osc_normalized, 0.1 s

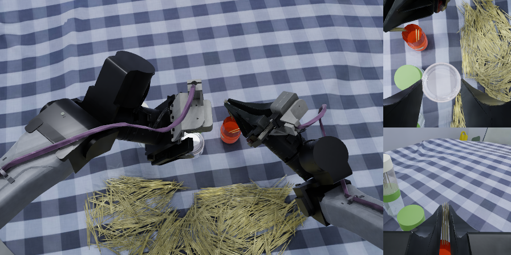R 431 -44 148, 60 78 16, 79 -61 2, 8. L 343 34 164, 10 -79 -60, -99 -14 2, 46. Camera 155 12 757, 34 3 -94, 7 -100 -1

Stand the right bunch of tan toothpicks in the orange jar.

[-0.007, -0.008, -0.013, -0.002, -0.006, 0.001, 0.95, 0.000, 0.000, 0.000, 0.000, 0.000, 0.000, 0.08]
